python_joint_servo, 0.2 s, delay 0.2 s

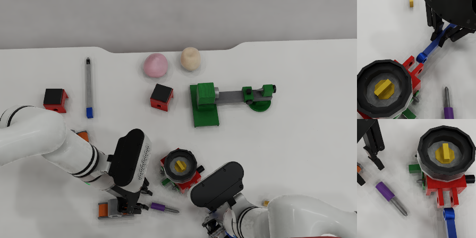R joints 36 108 -159 -97 17 67 60, 250 -48 34, 29 19 -94, 56 -83 1, 10. L joints -45 -92 145 64 85 53 -101, 283 100 50, -11 -41 -91, -96 27 -1, 25. Camera 95 37 796, 45 -2 -90, -5 -100 0
right.servo_j([0.635, 1.891, -2.779, -1.694, 0.305, 1.175, 1.046])
right.gripper.move(0.010)
left.servo_j([-0.778, -1.609, 2.525, 1.113, 1.491, 0.923, -1.761])
left.gripper.move(0.025)

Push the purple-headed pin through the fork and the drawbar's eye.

right.gripper.move(0.000)
left.servo_j([-0.780, -1.679, 2.540, 1.041, 1.506, 0.893, -1.740])
left.gripper.move(0.026)
